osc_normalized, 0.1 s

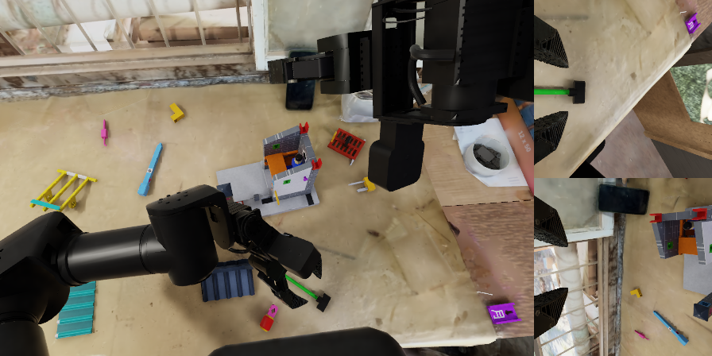R 481 -44 385, 62 38 -69, -32 92 22, 50. L 198 -79 56, -41 -54 -73, -80 60 0, 53. Camera 164 16 718, 40 -3 -91, -7 -100 0

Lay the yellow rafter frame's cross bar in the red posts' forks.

[0.000, 0.000, 0.000, 0.000, 0.000, 0.000, -0.06, 0.002, -0.007, -0.016, 0.000, 0.000, 0.000, -0.12]
